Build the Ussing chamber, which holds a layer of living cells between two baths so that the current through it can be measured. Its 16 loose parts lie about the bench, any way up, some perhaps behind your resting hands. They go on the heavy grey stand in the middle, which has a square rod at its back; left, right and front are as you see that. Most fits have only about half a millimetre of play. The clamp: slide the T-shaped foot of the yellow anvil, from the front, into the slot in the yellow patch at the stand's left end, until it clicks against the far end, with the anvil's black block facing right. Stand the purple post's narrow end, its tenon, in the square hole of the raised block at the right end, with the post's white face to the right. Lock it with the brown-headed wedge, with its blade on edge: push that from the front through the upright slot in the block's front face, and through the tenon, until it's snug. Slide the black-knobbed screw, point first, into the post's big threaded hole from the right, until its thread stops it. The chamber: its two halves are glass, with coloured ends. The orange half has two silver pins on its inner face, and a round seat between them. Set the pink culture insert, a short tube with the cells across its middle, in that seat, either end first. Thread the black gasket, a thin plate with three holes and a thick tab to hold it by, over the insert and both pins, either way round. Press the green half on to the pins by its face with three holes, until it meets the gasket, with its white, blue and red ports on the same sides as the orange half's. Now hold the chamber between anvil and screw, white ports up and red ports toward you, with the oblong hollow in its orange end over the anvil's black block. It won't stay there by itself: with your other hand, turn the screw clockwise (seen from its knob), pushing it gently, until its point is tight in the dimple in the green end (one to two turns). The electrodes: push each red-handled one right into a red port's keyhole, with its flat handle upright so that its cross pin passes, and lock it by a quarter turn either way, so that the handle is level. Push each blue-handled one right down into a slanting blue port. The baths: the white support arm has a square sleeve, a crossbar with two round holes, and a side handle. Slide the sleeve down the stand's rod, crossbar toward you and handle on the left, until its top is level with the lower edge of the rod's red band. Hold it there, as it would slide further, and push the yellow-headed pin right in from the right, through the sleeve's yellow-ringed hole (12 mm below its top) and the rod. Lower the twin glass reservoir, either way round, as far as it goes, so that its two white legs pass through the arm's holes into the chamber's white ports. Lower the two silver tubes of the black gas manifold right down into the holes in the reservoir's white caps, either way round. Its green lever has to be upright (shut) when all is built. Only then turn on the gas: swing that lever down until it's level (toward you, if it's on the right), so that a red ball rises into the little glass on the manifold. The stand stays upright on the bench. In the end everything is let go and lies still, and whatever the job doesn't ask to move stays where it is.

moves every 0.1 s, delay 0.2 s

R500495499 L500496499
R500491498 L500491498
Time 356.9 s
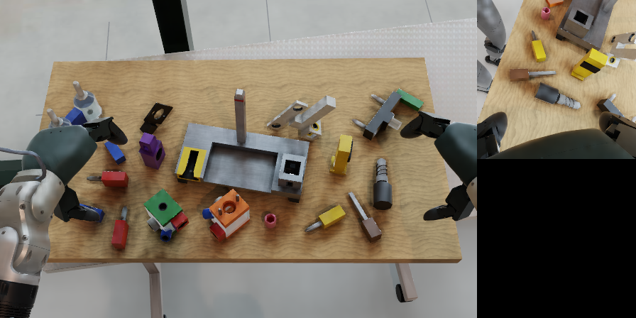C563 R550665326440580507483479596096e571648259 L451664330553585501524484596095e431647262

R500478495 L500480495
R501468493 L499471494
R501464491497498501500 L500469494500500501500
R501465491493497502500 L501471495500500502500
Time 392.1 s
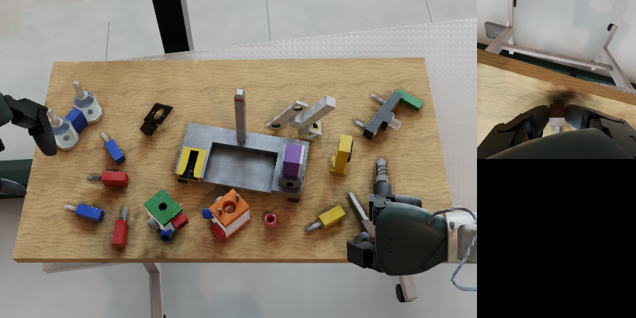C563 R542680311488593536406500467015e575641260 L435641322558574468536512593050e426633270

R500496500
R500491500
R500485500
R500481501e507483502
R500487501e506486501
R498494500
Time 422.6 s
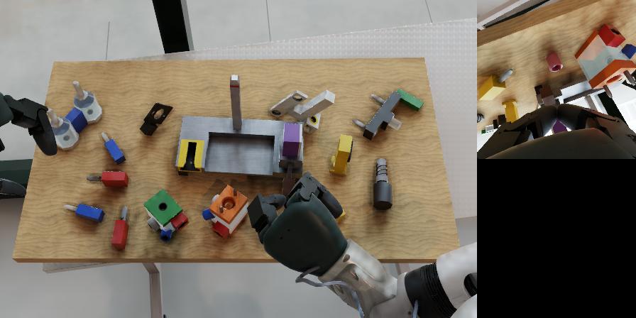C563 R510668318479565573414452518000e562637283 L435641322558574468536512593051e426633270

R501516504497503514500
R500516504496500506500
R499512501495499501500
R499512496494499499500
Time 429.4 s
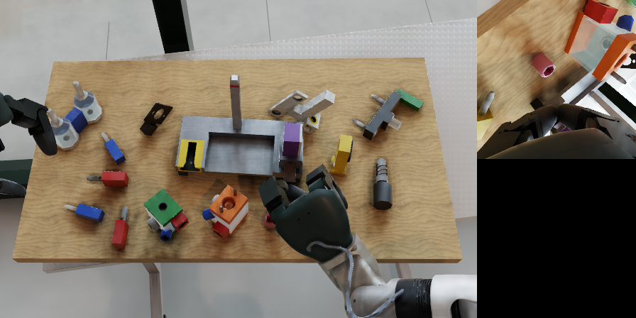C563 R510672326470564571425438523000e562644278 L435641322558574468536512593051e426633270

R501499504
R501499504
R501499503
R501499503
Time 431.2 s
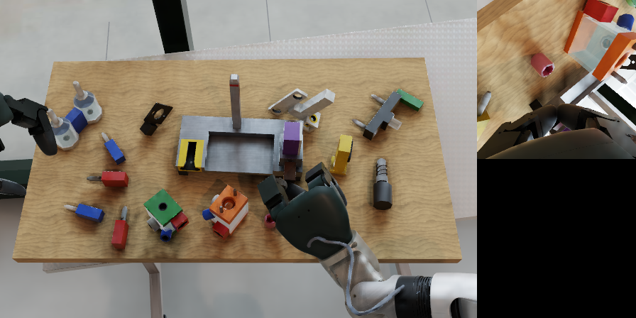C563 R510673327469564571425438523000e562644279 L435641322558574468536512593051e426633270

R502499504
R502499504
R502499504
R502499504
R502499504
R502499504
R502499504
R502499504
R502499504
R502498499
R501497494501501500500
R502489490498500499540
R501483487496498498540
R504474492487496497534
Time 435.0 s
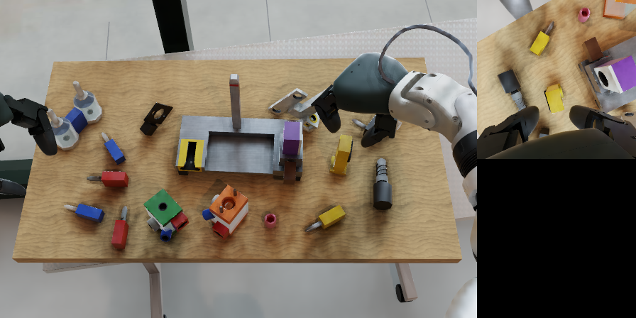C563 R532663339486596476414501551034e559620291 L435641322558574468536512593051e426633270

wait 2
R498508498
R497517495
R497522494
R499521495
R499519496
R498519495
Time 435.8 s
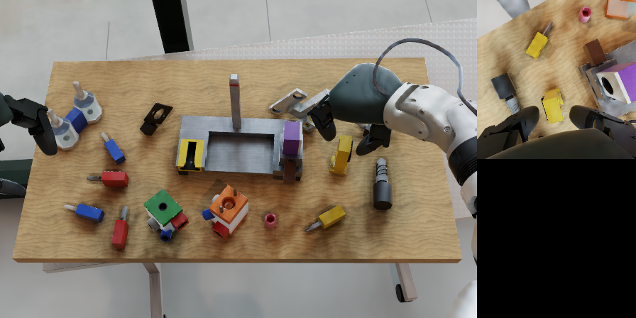C563 R531668337486596476414500551034e560622291 L435641322558574468536512593051e426633270

R498513496
R499508498
R499505499
R500504498499499499488
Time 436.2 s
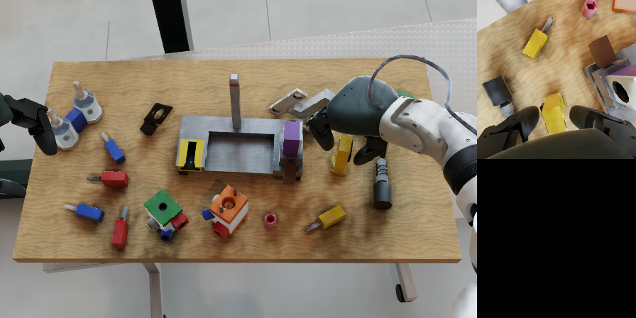C563 R531672337486596476414500551034e560623290 L435641322558574468536512593051e426633270

R501504498499499499488
R500504498499499499493
R500503498
R500502498
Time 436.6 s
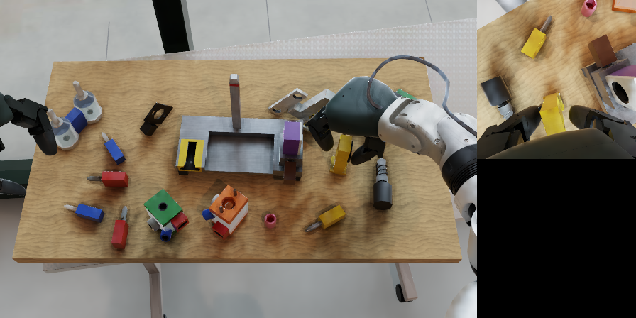C563 R531673337486596476414500551028e559624290 L435641322558574468536512593051e426633270

hold
hold
R501500500500500500475
R500500500500500500475
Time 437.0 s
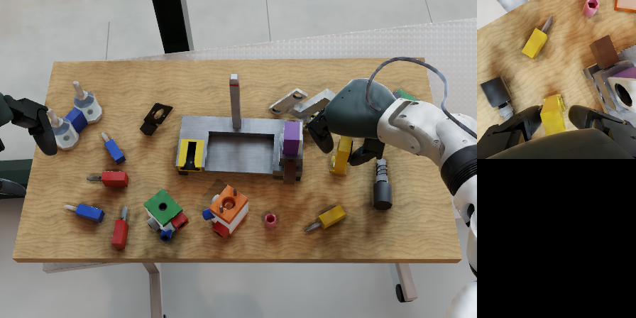C563 R531673336487596476414501551027e559624290 L435641322558574468536512593051e426633270

R500500500500500500485
R500500500500500500489
R500499501500500500489
R500499501500500500489
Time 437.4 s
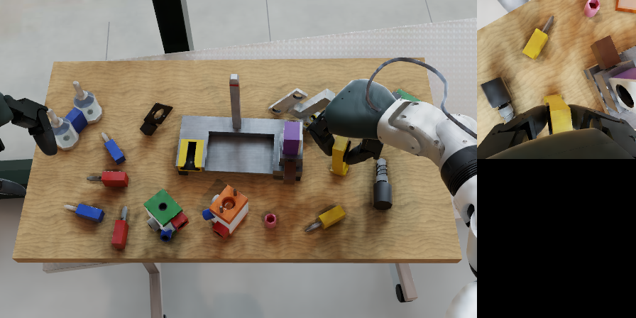C563 R531674336487596475414501550015e559624290 L435641322558574468536512593051e426633270

R500495500
R499490500
R498484501
R497480502
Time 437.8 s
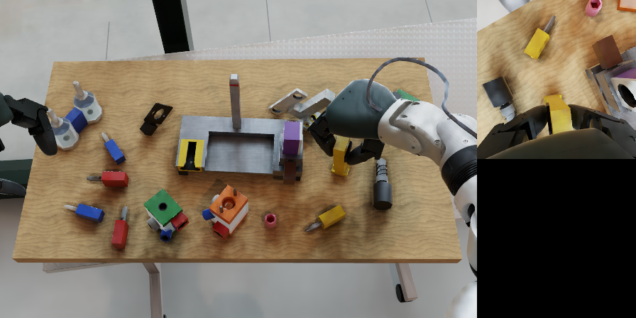C563 R532672336489596475413503549015e560623290 L435641322558574468536512593051e426633270

R497485502501501503490
R497491501500501503490
R497495501500501503490
R498495502
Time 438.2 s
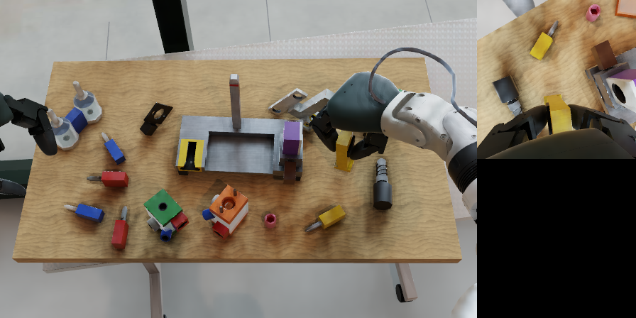C563 R532669336489596475413503549015e561621290 L435641322558574468536512593051e426633270

R498495502501501503490
R498496502
R497496502
R498497501
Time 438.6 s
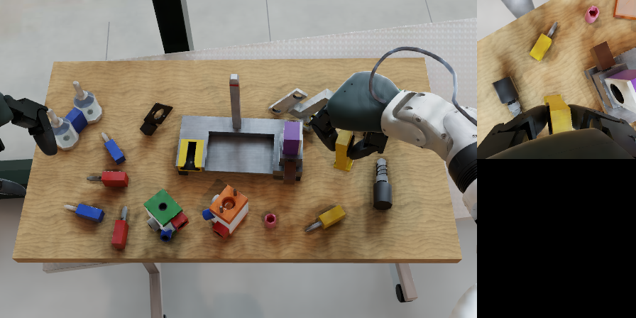C563 R532669336488596475413502550015e561621290 L435641322558574468536512593051e426633270

hold
hold
hold
hold
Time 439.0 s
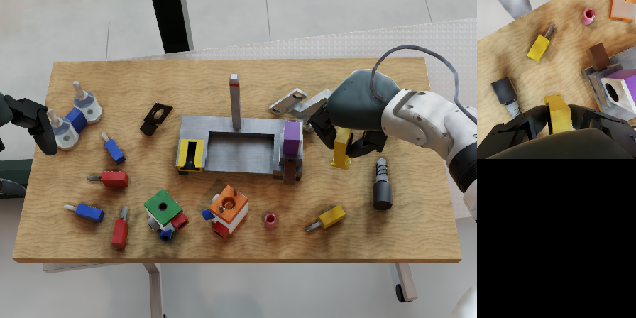C563 R531668336487596475413501550015e561621290 L435641322558574468536512593051e426633270

R500495500
R500490501
R497476500499498500490
R493465500499496500490
R483453498499493500490
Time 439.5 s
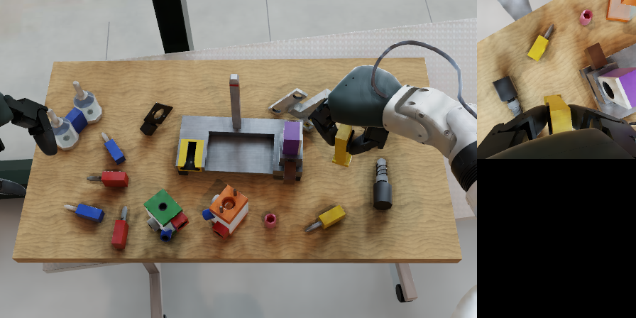C563 R531664337487596476414501550015e561619290 L435641322558574468536512593051e426633270

R474448496499491501490
R461451493499490501490
R452458490499488502490
R444471488499488502490
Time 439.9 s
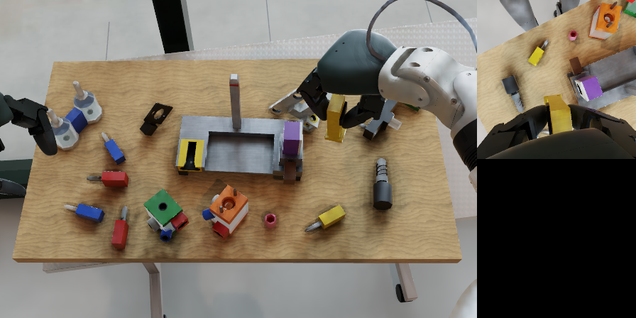C563 R523646337489596476409500542015e558613292 L435641322558574468536512593051e426633270

R442479487499489503490
R443494486500491503490
R444503485500491504490
R451518486500493504490
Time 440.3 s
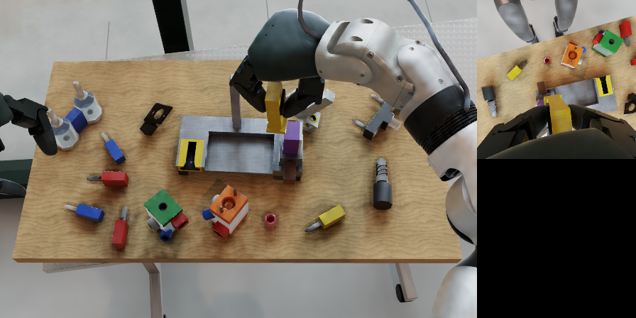C563 R502637332489596473404497527015e549610295 L435641322558574468536512593051e426633270

R457528488501494503490
R468543491502496502490
R475553493502496501490
R485556494502496500490
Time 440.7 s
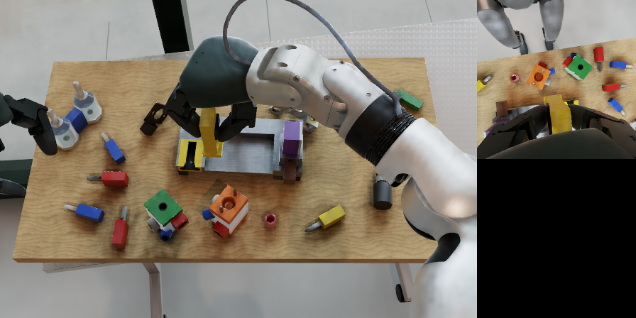C563 R484645326484594470402490518015e541615297 L435641322558574468536512593051e426633270

R492553497503497499490
R498545499503498498490
R500538499503498498490
R502530499502498498490
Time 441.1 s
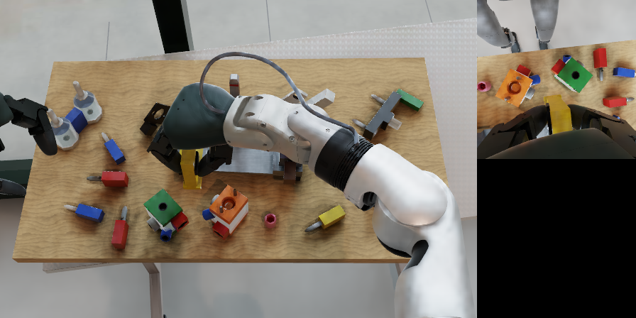C563 R479665324483594470402487516015e536624297 L435641322558574468536512593051e426633270

R502526499502498498490
R502519499502498497490
R502515498502498497490
R502510498501498497490
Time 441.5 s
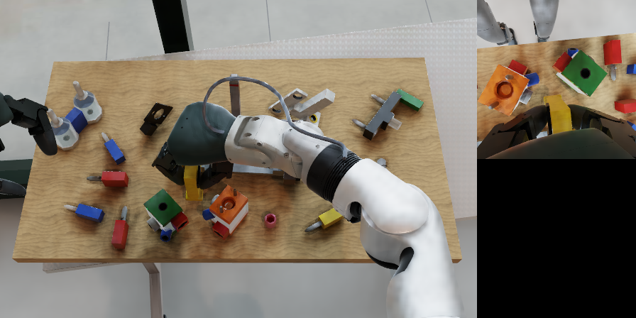C563 R479671325482594471402487516015e535628297 L435641322558574468536512593051e426633270

R501507497501497498490
R501506497501497498490
R501505497501498497490
R501505497501498497490
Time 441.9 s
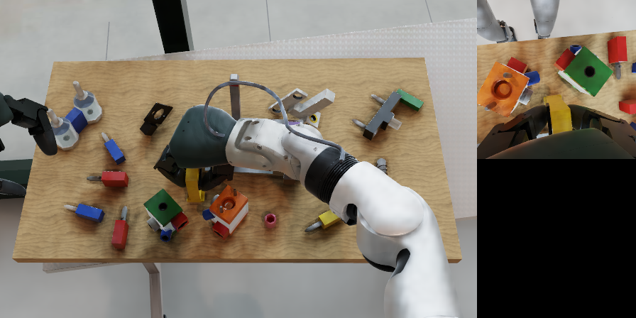C563 R480672325482594471402486516015e534629296 L435641322558574468536512593051e426633270

R500505497501498497490
R501505498
R501503499
hold
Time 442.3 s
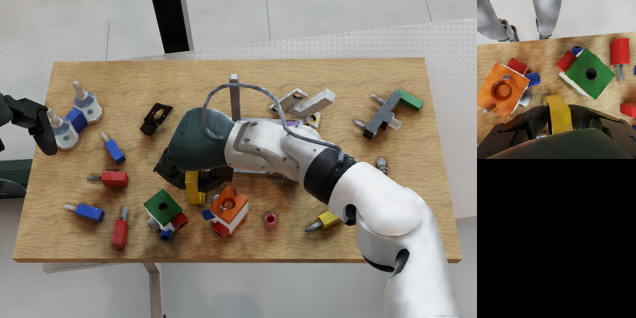C563 R480673324484595472402488515015e534629296 L435641322558574468536512593051e426633270

hold
hold
R500500500500500500527
R500500500500500500527
R500495500500500500520 L503502501500498500491
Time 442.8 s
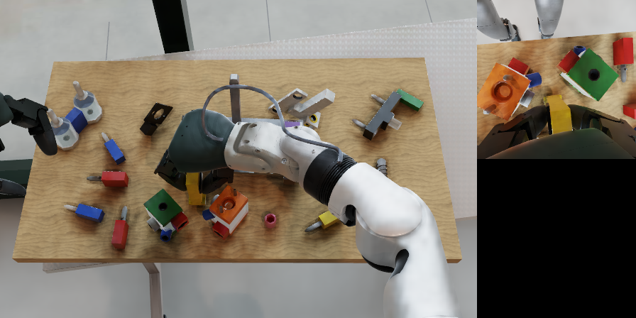C563 R480674324485595472402489514016e534629296 L435641322558574468536512593051e426633269

R500490501500500500514 L507503502501496500491
R500475503499501501510 L519507505502492499495
R500463506498503503508 L528510507504490498500
R502448507494508505507 L541515510505488498500
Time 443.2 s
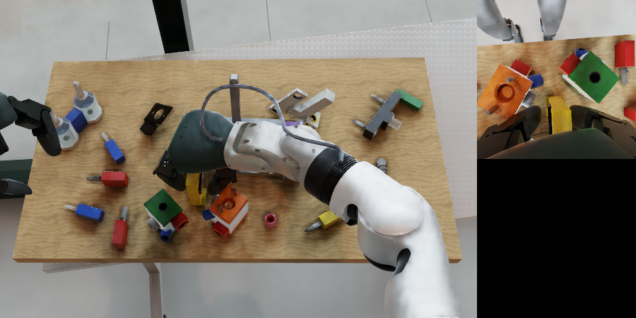C563 R481670325488595472401491514030e536626297 L439643323561574472531511595047e427636269

R504439508491512506506 L549518513505486499500
R514436510488517508505 L553522513505485499500
R523437510486519509505 L553523512505485499500
R536443510485521509505 L547522510504487499500
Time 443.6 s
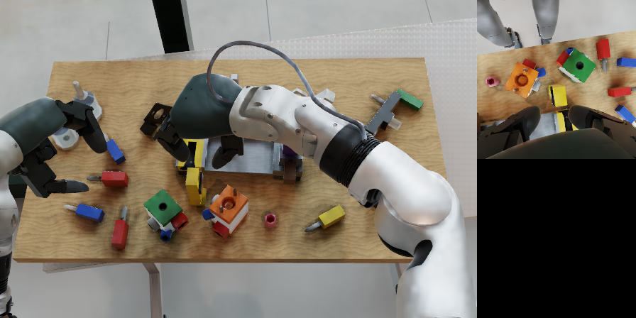C563 R484653328481593468404489526031e541620297 L454648326567573484518506598047e431643269

R543448509484522509505 L541521509504488500500
R551457506485522509505 L531518506504490501500
R555462504485522508505 L525516504503493501500
R559469499487520507505 L516511503503496501500
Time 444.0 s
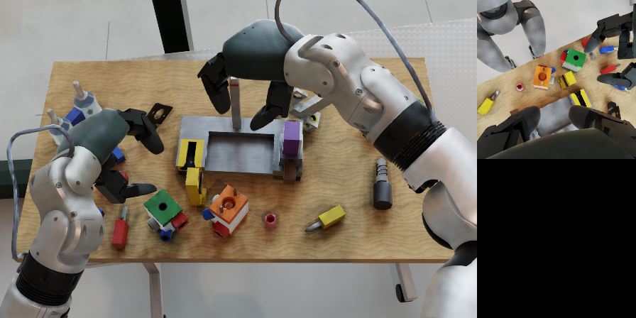C563 R500636333464585461417490555031e552614294 L469656329570571496504502600047e438650271

R561475496487519507505 L511508502
R562482491488518506505 L505504501
R561485487489518505505 L503503500
R560492482490517503505 L501502500
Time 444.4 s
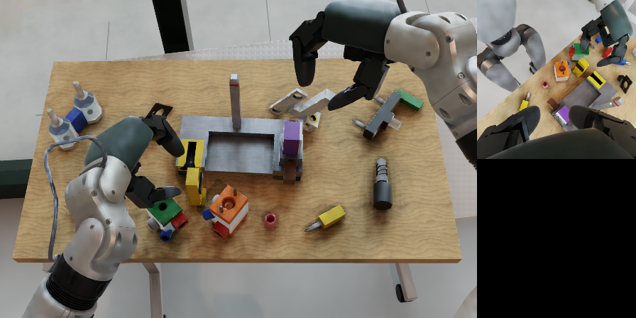C563 R523627332450577461435497576032e564611286 L474659329570571500501500600047e442652272

R559497479491516503505 L501502500
R550505476492513502500 L501502500
R542510475494511501500
R528519477495508500500
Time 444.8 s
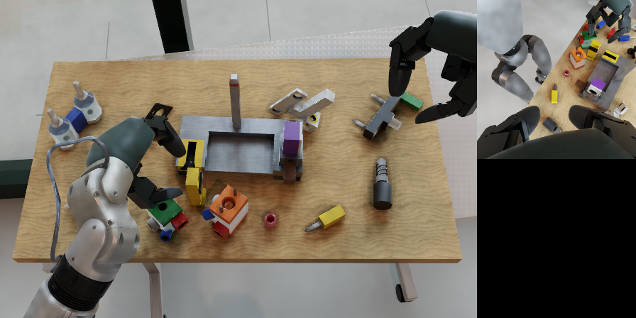C563 R545628325441572464455508589032e574610275 L474659329570572500501500600047e442653272

R518524480497507500500
R506524485499504500500
R501523489499503500500
R498517494
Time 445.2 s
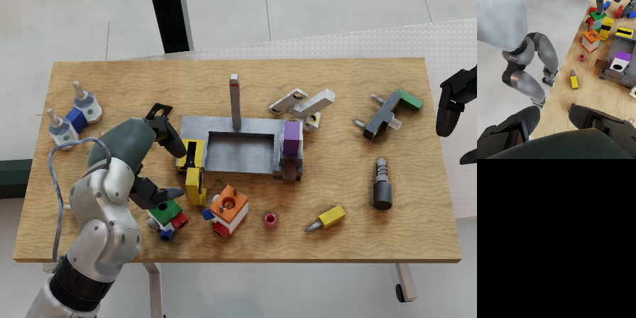C563 R554637318440572465465515592032e578610266 L474660329569572500501499600047e443653272

R499511497
R499504499
hold
R501498500
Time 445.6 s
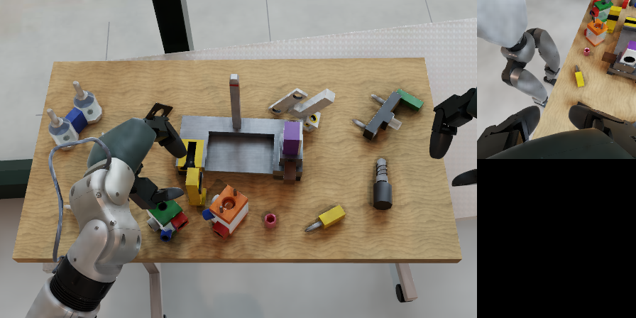C563 R553642316440572465464516592032e579610264 L474660329569572500501499600047e443653272

R502498500
R502498500
R501498500
R501498501
